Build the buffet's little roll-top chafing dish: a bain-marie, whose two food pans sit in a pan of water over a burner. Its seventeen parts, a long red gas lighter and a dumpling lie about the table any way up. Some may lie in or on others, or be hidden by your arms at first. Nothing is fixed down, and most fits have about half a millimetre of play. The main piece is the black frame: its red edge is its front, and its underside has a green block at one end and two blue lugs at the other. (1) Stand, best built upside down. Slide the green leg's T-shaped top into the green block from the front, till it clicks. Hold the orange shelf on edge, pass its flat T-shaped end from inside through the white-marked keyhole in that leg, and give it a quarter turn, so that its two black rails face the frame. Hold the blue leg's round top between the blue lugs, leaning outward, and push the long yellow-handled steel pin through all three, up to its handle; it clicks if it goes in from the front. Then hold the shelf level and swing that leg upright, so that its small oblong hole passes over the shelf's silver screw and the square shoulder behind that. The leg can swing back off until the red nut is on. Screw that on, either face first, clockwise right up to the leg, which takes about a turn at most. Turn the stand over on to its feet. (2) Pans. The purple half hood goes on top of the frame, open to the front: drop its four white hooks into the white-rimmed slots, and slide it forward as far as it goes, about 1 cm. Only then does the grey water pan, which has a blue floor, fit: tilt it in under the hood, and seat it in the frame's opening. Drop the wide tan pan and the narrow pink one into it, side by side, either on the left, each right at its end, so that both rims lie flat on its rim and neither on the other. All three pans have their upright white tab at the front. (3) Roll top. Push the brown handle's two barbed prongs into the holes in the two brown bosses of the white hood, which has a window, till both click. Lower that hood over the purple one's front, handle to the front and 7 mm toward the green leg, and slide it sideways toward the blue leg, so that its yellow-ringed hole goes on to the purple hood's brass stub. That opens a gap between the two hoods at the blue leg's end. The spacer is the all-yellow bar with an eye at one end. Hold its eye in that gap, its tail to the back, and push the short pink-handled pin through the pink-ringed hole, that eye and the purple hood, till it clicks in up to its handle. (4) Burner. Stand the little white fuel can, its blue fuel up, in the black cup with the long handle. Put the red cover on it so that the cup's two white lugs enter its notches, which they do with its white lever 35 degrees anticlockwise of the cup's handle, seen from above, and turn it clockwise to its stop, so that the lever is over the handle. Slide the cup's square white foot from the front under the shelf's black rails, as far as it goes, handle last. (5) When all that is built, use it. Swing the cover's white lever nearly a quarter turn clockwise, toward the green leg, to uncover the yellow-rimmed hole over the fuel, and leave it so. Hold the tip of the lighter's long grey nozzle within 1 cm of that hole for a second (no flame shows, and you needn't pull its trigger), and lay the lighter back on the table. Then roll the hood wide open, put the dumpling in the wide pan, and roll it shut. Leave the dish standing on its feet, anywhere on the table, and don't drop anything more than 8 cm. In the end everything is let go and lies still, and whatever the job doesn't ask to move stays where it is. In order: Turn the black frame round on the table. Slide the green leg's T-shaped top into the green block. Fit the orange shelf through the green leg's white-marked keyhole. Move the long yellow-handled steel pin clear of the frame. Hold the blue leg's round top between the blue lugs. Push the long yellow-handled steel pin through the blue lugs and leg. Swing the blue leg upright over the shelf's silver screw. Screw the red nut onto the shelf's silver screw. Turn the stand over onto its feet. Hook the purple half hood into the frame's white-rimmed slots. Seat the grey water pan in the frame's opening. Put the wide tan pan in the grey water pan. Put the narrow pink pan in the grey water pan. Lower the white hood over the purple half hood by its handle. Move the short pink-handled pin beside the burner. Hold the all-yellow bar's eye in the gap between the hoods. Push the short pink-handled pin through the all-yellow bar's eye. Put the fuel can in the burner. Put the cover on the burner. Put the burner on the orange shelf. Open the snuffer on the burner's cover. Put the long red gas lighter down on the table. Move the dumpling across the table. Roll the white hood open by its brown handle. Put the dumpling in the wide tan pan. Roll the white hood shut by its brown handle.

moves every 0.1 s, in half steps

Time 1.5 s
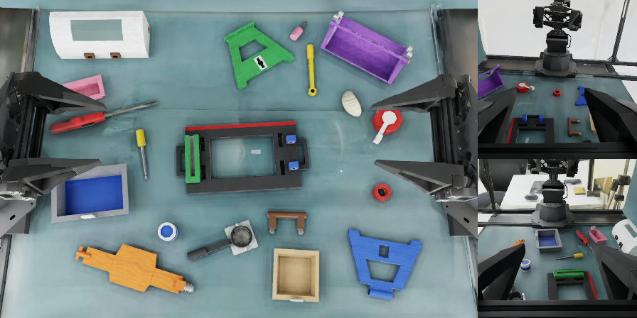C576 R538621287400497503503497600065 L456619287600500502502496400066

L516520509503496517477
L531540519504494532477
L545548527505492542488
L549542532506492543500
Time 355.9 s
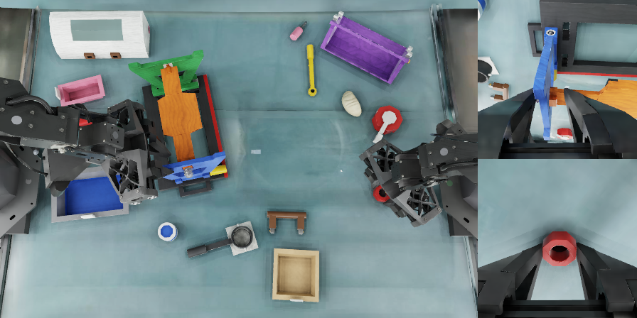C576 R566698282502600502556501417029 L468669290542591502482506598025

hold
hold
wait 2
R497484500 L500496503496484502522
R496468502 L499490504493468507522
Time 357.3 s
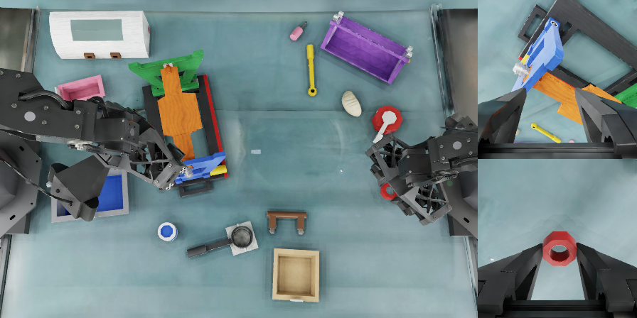C576 R567691282504600501556499417029 L469664292528596510429514569047

R489494502 L510486510490458508500
R492494501 L509486511490458508500
R492494501 L509486516490456508500
R492494501 L509488519490456508500
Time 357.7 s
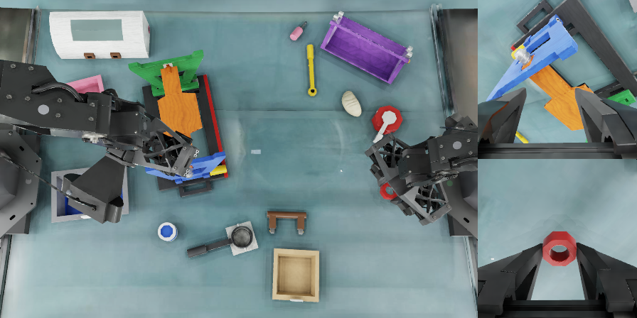C576 R567691282503600501556499417029 L470662294520597510413513547047

R492494501 L509488519490456508500
R492494501 L510488517490454508500
R492494501 L512490518488454506500
R492494501 L512490518488456506500
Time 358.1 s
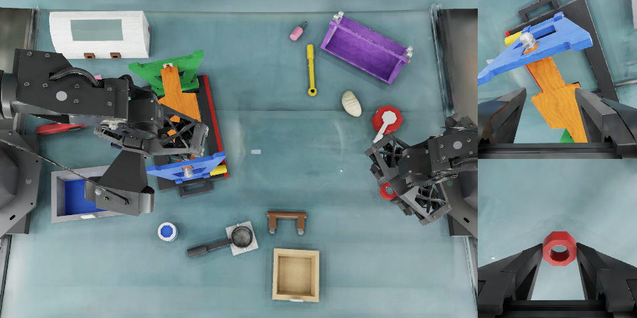C576 R566690282503600501556500417029 L472661296513599508403511521047

R492496501 L508494513492470504500
R494498501 L510494514493470503500
L511498512492464504500
L508496513493472503500
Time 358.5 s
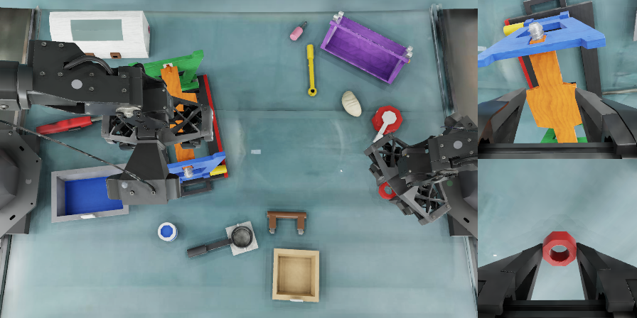C576 R566690282502600502556500417029 L473661298508599506400508502047

L508500513492472504500
L510502514491464506500
L508502510495472504500
L504498508497486500500
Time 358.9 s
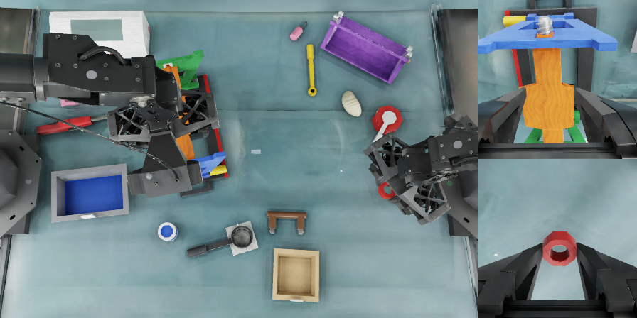C576 R565690282502600502556500417029 L474662299504600503401505486047

L505494503
L504494505
L504494505
L504496505
L504496505
L504496505
L504494505
L504494505
L504494505
L504494505
L504494505
L503512510497498498500
L505526511
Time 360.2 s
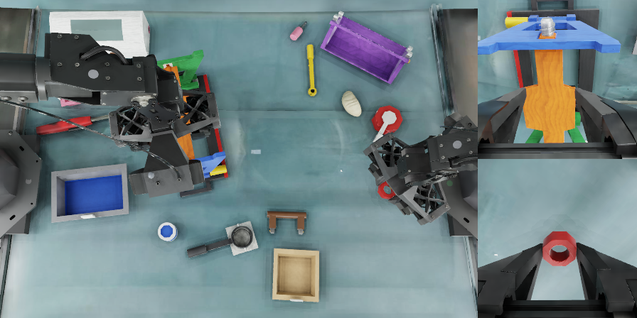C576 R565690282502600502556500417029 L474662299505600503401505485047

L501532513497498498500
L497532508
L495530507
L494528505497498500500
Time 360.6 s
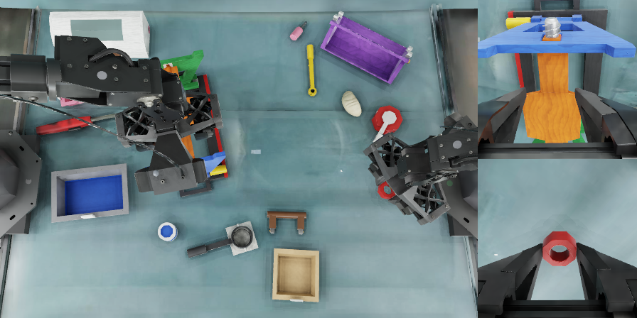C576 R565690282502600502556500417029 L475667300506600502401506485047

L494520505
L495518504
L495520504
L493522503
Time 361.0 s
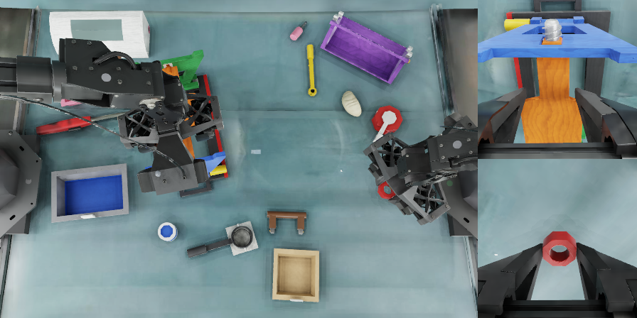C576 R565690282502600502556500417029 L475670300507600501402507484047

L493520503
L495512504
L492508504
L492504504
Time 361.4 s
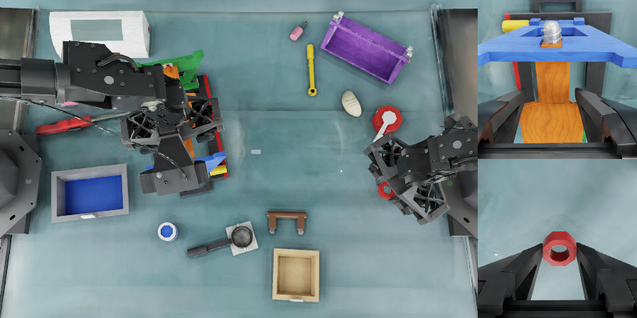C576 R565690282502600502556500417029 L475672300506600501401507484047

L492504504
L495504504
L495504504
L495504504
L492504504
L495502504
L495502504
L496500502
L495502504
L495502504
L496502502
L496500499
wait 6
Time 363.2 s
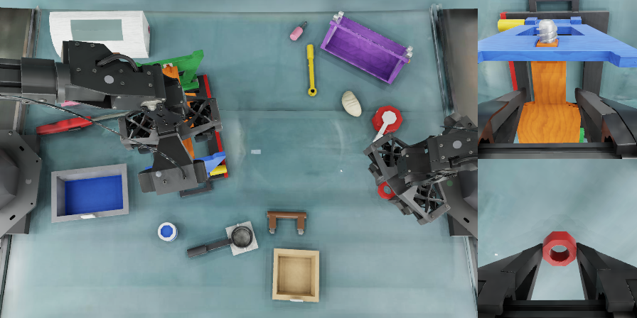C576 R565690282502600502556500417029 L475672301506600501401506484047

L499498502498500499460
L500498500500500500460
L500498503500500500466
L502498501500500500471
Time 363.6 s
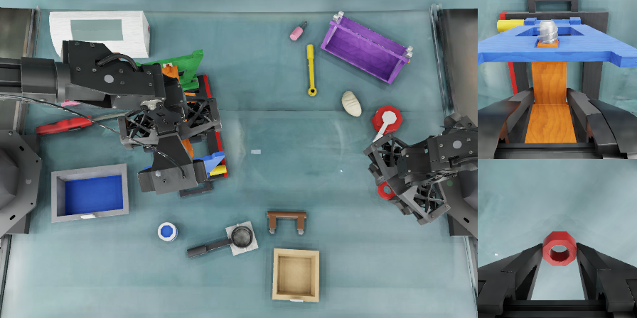C576 R565690282502600502556500417029 L474672301506600500401506484029

L503498500500500500471
L502498501500500500471
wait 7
L503498502
hold
L504498501
L503498500
hold
R493498500503484500490 L501484506494500498490
R487494501506466499490 L501468513488500496490
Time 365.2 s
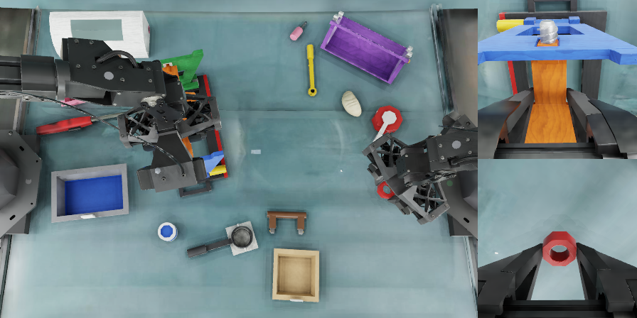C576 R565690283502600502560501420029 L474671301505600498401504484029

R481492499507456497490 L499456519485498494490
R482492495507452497490 L499448519483498493490
R482492495507452497490 L503440510478498490490
R482494495508452496490 L506438499474498489490
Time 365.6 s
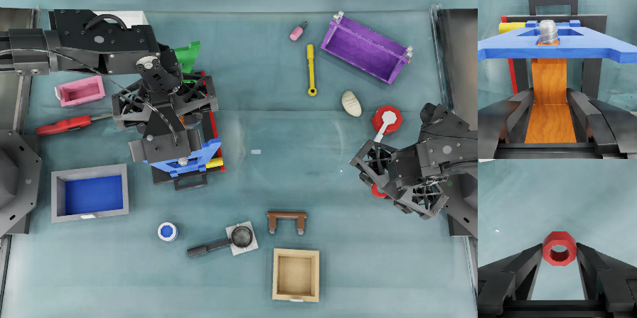C576 R562689283503600507579502439029 L473665304506599485402504483029

R479492495508452496490 L506452495481500492490
R480492493508452496490 L506468495493500493490
R480492493507452497490 L506482495499500494490
R480492493507452497490 L505484496
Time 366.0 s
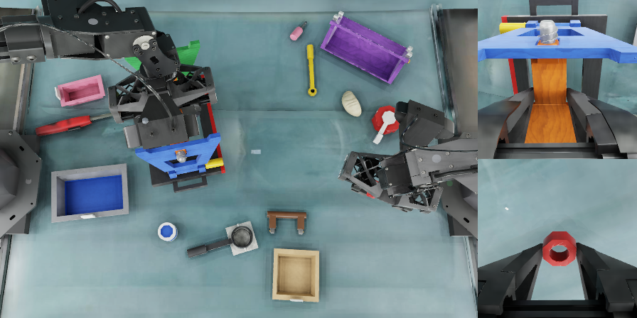C576 R558688282503599511593501464029 L473662304507598480402504482030

R479490495508452496490 L505484496
R480490493508452496490 L505484496
R480490493508452496490 L505484496
R480492493508452496490 L505484496
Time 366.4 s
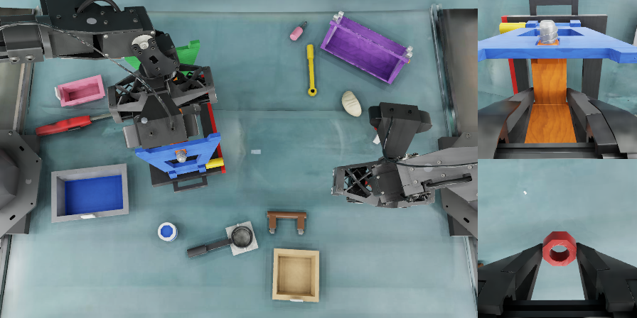C576 R555686282502599516600499492029 L473661304508598480402504482030

R477490494508452496490 L505488496
R477490494509452494490 L505492496
R477490494509454494490 L504496498
R477490494509454494490
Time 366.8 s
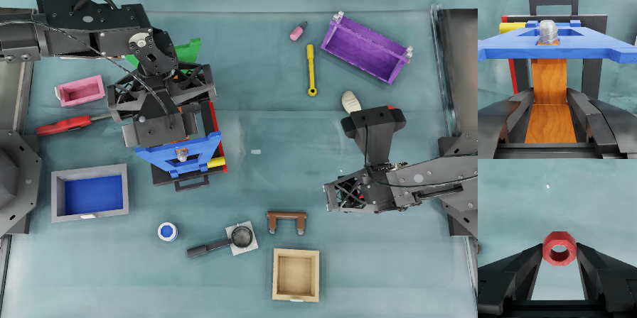C576 R552685281502598521598494520029 L474660304510598480402506482030

R477488494509452494490
R476488493509452494490
R477488491507454493490
R476488493507454493490
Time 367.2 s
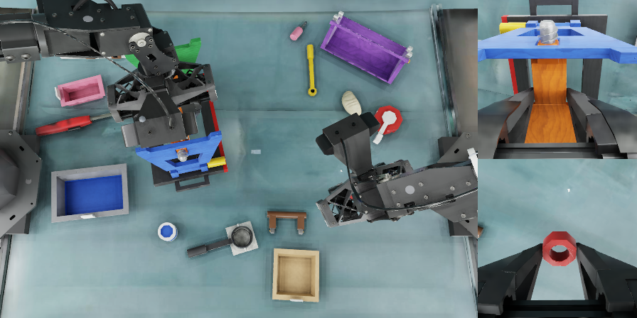C576 R549684281501597524589488543029 L474660304510598480402506482030

R476488493509454494490
R477488491509454494490
R477486491510452492490
R476486493510452492490
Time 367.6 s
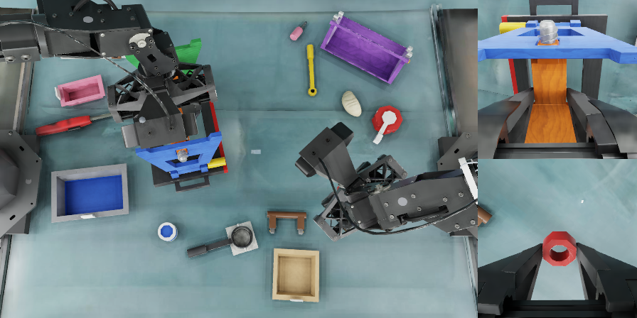C576 R546683281499596529573481565029 L474660303510598480402506482030

R476486493510454492490
R474488492509454491490
R474488492510454490490
R474486492511454491490
